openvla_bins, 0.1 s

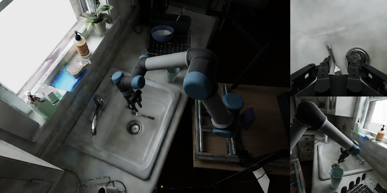R -48 76 1266, 39 66 64, -61 71 -36, 32. Camera 1142, 0 -45 -89

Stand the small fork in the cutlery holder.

136 136 144 127 127 127 96
